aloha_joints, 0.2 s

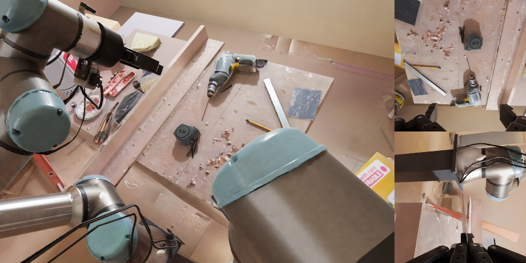R joints 66 -72 136 -82 -43 -77, 274 6 65, -31 93 -20, -6 19 98, 3. L joints 73 -127 112 -102 -81 -16, 369 298 412, 48 1 -88, -1 100 0, 87. Camera 91 -192 846, 32 50 -81, 54 -80 -27
[1.272, -2.219, 1.960, -1.787, -1.418, -0.276, 1.00, 1.159, -1.260, 2.378, -1.423, -0.757, -1.342, 0.03]

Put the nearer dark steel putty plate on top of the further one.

[1.272, -2.219, 1.960, -1.787, -1.418, -0.276, 1.00, 1.211, -1.332, 2.361, -1.419, -0.746, -1.276, 0.00]
